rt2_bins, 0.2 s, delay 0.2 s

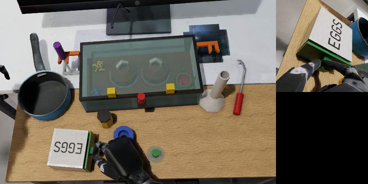R 325 144 57, 26 76 -59, 84 13 53, 4, tips 15 102 167, 16 126 182, 0 93 117, -19 97 120, -36 103 117. L 484 358 180, 18 -25 -95, 98 -8 20, 39, tips -4 90 165, -3 147 176, 10 97 112, 24 100 112, 41 104 109. Camera 148 -4 874, 40 2 -91, -2 -100 -4

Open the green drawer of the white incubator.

0 129 136 128 144 130 137 248 128 128 128 128 128 128 128 128 128 128 128 128 128 128 128 128 128 128 128 128 128 155 128 128 128 128 128 128 128 128 128 128 128 128 128 128 128
